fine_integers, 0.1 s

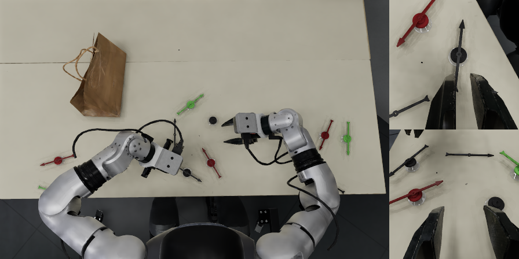R 281 -80 55, -7 82 -57, 100 8 -2, 37. L 193 62 55, -27 -53 -80, -90 43 2, 12. Camera 149 7 860, 18 0 -98, -2 -100 0
28136,-8037,5508,-15711,-16796,-8036,3740,19336,6199,5487,13768,-21569,4272,1239

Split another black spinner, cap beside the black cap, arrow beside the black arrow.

28136,-8037,5508,-15711,-16796,-8036,3838,19285,6116,5317,13761,-21492,4301,1362
